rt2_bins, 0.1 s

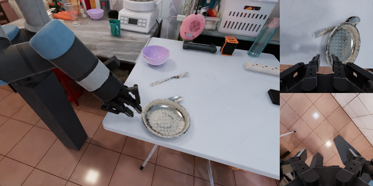R 324 -247 302, 0 -1 -100, -68 -74 1, 85. L 588 125 81, 53 17 -83, 78 29 55, 25. Camera 677 -130 439, -18 67 -72, 96 28 2

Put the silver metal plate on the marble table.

0 128 128 128 128 128 128 0 132 129 123 128 128 128 179
